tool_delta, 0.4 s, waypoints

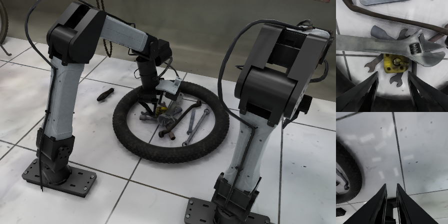R 308 507 535, -1 100 -1, 86 1 -52, 22. L -45 609 727, 15 99 -5, -27 -1 -96, 62. Camera 641, 0 66 75, 100 0 0

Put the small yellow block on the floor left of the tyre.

R500500500500500500501 L491500508500500500501
